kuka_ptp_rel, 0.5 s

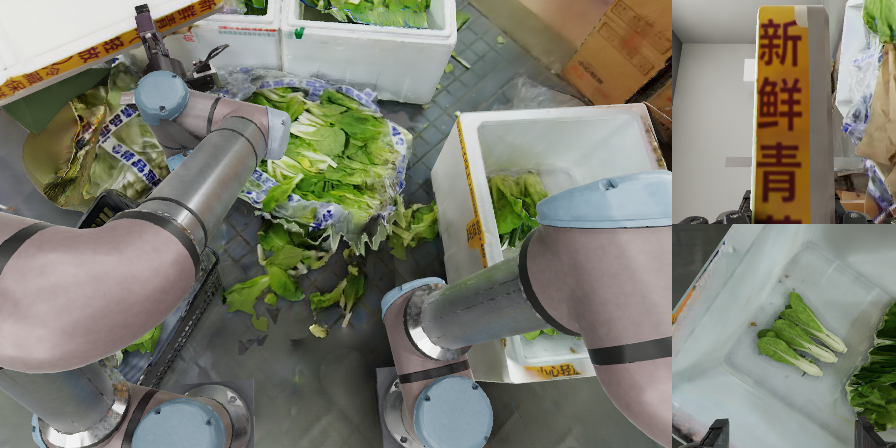R joints 8 -78 107 -118 -90 -26, 205 -708 439, 0 0 -100, 82 57 1, 87. L joints 73 -71 109 -38 57 91, 724 268 540, 96 28 0, 0 0 -100, 50. Camera 72 3 1272, 31 -7 -95, -8 -100 5

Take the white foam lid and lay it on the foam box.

L: PTP_REL {A1 -2.24, A2 -2.57, A3 3.84, A4 -1.16, A5 27.31, A6 0.03}
L: GRIP(9.4)
